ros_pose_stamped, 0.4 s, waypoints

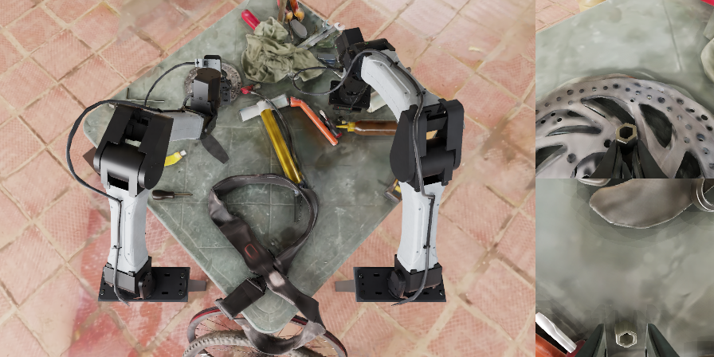R 460 -198 38, 7 0 -100, -13 -99 -1, 25. L 568 164 26, 88 1 -48, 0 -100 -1, 10. Camera -11 6 828, 32 0 -95, 0 -100 0
right_pose: {position: {x: 0.4595, y: -0.1976, z: 0.0380}, orientation: {x: -0.997, y: 0.067, z: -0.037, w: 0.003}}
right_gripper: {position: 0.0252}
left_pose: {position: {x: 0.5676, y: 0.1637, z: 0.0257}, orientation: {x: -0.860, y: 0.003, z: -0.510, w: 0.006}}
left_gripper: {position: 0.0100}

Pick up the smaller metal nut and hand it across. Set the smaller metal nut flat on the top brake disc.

right_pose: {position: {x: 0.4537, y: -0.1977, z: 0.0157}, orientation: {x: -0.997, y: 0.073, z: -0.015, w: -0.002}}
right_gripper: {position: 0.0246}
left_pose: {position: {x: 0.5668, y: 0.1625, z: 0.0217}, orientation: {x: -0.861, y: 0.004, z: -0.509, w: 0.001}}
left_gripper: {position: 0.0000}
